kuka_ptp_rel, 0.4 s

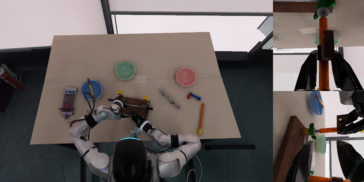R joints -46 -53 75 -43 -26 42 -10, 264 12 115, 68 70 -22, 28 3 96, 37. L joints -79 58 -52 -15 52 -38 -67, 351 70 149, 70 -14 -71, 19 98 0, 20. Camera -1 -8 1077, 39 -1 -92, -1 -100 0

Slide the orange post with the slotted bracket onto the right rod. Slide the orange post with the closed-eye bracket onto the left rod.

R: GRIP(36.8)
L: PTP_REL {A1 2.02, A2 -0.39, A3 -0.58, A4 -0.33, A5 2.74, A6 1.01, A7 1.36}
L: GRIP(7.2)
